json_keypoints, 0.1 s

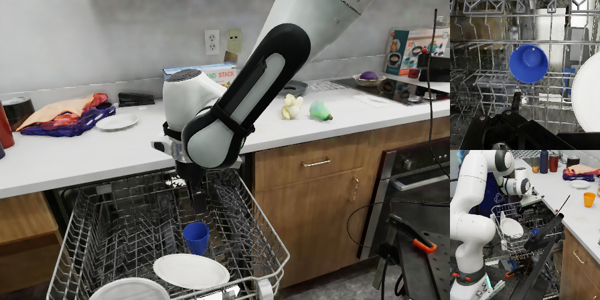R 675 -18 -77, 8 -11 -99, -64 76 -13, 88. Camera 374 458 362, 36 -82 -45, -92 -39 -4
{"arm": {"points": [665.5, -5.6, 41.6, 709.7, -59.2, -70.0, 641.0, 22.3, -84.5]}}

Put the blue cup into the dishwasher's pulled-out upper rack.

{"done": true}
